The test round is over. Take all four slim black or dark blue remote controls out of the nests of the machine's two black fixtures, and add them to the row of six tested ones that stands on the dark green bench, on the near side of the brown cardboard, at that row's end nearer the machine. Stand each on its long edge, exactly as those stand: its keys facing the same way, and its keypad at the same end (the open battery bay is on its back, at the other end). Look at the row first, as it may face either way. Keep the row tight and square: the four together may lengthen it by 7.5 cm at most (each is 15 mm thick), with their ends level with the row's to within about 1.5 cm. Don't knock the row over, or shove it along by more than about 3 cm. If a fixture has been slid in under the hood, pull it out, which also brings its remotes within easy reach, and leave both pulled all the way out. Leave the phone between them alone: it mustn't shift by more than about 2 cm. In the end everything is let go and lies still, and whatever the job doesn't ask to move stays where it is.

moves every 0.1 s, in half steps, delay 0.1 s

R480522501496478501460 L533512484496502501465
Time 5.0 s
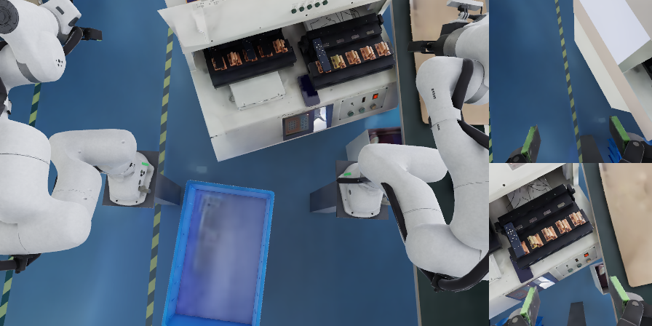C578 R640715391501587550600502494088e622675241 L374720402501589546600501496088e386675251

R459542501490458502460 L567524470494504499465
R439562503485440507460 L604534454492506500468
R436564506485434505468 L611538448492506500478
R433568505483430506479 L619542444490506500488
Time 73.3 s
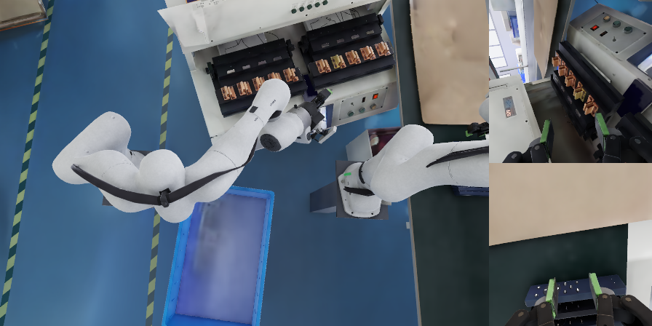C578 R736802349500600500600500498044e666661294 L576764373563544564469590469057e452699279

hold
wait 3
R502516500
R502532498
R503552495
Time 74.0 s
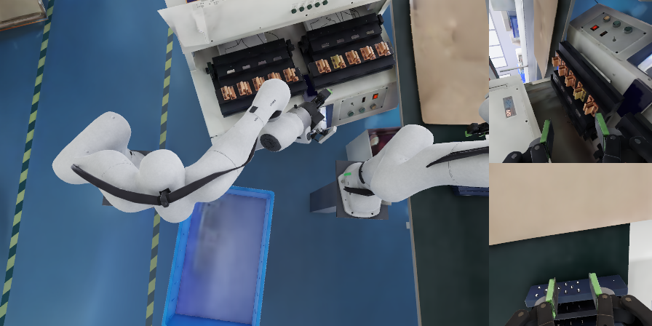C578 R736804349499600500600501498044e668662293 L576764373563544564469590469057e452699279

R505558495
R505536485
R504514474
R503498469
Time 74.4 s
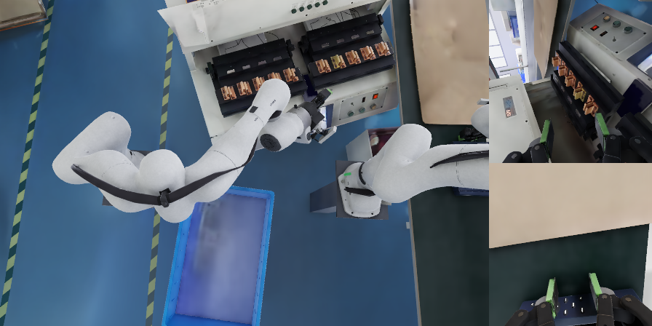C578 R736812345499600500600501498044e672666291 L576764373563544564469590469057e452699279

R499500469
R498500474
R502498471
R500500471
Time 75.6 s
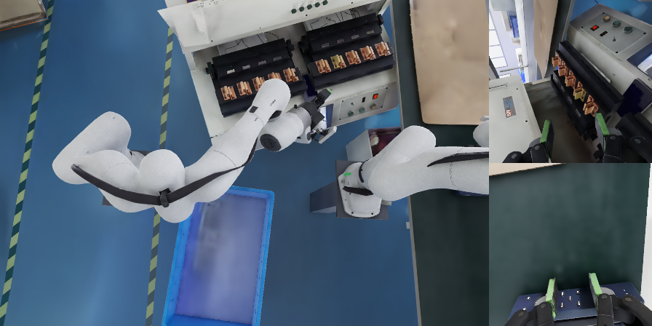C578 R736812329499600500600501498044e668664284 L576764373563544564469590469057e452699279

R499500476
R499500488
R501500494
R501500494
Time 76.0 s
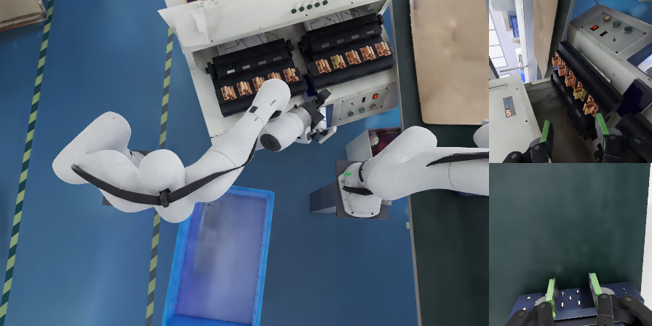C578 R736812326500600501600500498044e666663284 L576764373563544564469590469057e452699279

R501500494
R500496508
R501492520
R498464535498500498540
R494440538498500500540
R489418535498500500540
R488416529500500500530
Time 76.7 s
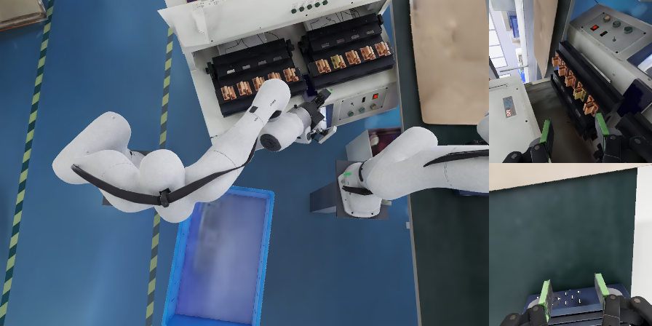C578 R735801334500600499600500499067e660659288 L576764373563544564469590469057e452699279

R489428525500500500520
R488440521500500502511
R493468514
R498490502
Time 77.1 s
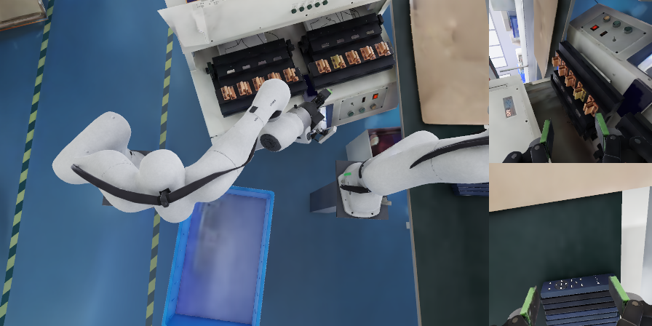C578 R733789338500600499600500499087e651653294 L576764373563544564469590469057e452699279

hold
hold
R503500503
R503500503
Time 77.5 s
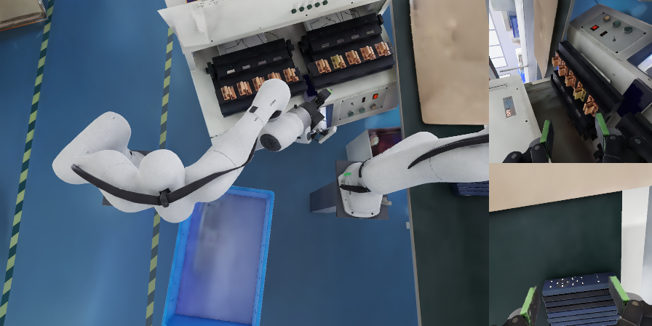C578 R733789338500600500600500499087e650653295 L576764373563544564469590469057e452699279

hold
hold
hold
hold
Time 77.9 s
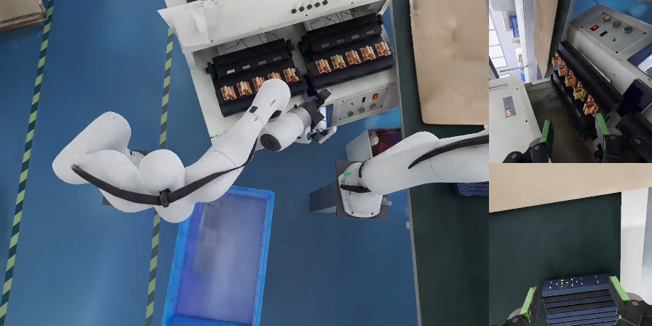C578 R733789338500600500600500499087e650653295 L576764373563544564469590469057e452699279

hold
hold
hold
hold
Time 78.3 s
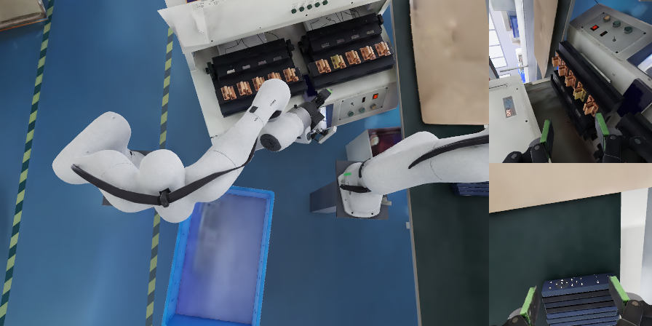C578 R734789338500600500600500499087e650653295 L576764373563544564469590469057e452699279

hold
hold
hold
hold
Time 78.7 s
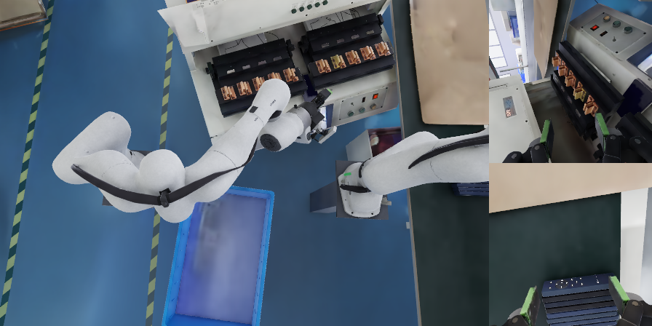C578 R734789338500600500600500499087e650653295 L576764373563544564469590469057e452699279

hold
hold
hold
hold
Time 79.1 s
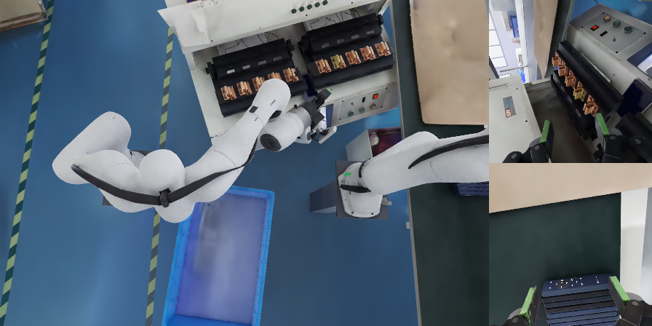C578 R734789338500600500600500499087e650653295 L576764373563544564469590469057e452699279

done
